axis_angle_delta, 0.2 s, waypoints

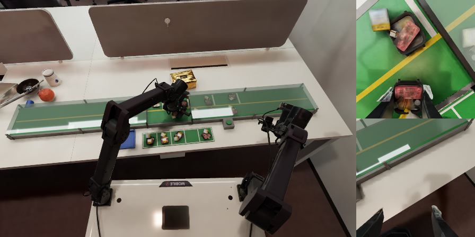R 225 -434 167, 57 -28 -77, -44 -90 0, 57. L 392 -15 49, 24 -16 -96, -57 -82 -1, 36. Camera -166 0 866, 54 -2 -84, -3 -100 1

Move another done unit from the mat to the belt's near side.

right position: 0.0 0.0 0.0; rotation: 0.64 0.39 0.67 0.1; gripper: 5.8
left position: 0.1 -0.1 -0.4; rotation: -0.83 0.31 -0.47 0.6; gripper: 2.2
